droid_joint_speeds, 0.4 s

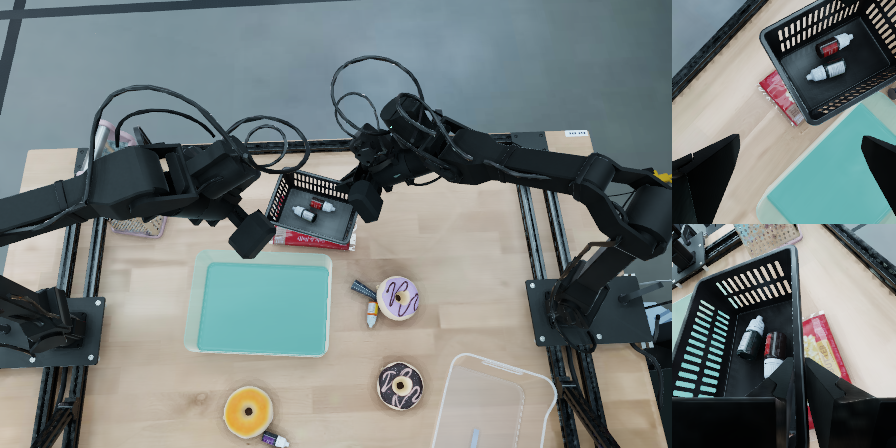R joints -37 98 63 -9 -29 3, 214 -55 143, 1 79 -61, 87 -31 -38, 6. L joints 21 94 89 -61 -9 -19, 152 106 214, 28 -32 -90, -76 -65 0, 77. Camera -162 -29 949, 35 -1 -94, -4 -100 0

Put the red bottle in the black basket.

[0.00, 0.00, 0.00, 0.00, 0.00, 0.00, 1.00, 0.01, -0.04, -0.02, -0.02, 0.01, 0.01, 0.00]
